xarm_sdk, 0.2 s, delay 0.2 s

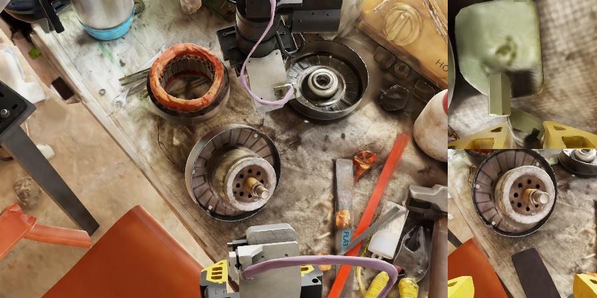R 5 -24 152, 61 53 -59, 66 -75 1, 61. L 294 172 14, 15 9 -98, -79 60 -7, 19. Camera -105 -70 693, 34 26 -90, 59 -81 -1
right.set_servo_cartesian([5.4, -24.1, 151.6, 179.1, -54.1, 42.4])
right.set_gripper_position(551)
left.set_servo_cartesian([293.7, 172.3, 13.9, -176.0, 9.2, -126.6])
left.set_gripper_position(168)

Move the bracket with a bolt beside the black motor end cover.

right.set_servo_cartesian([5.4, -24.1, 151.7, 179.2, -54.1, 42.3])
right.set_gripper_position(544)
left.set_servo_cartesian([287.2, 170.7, 35.2, -175.7, 8.6, -126.0])
left.set_gripper_position(127)
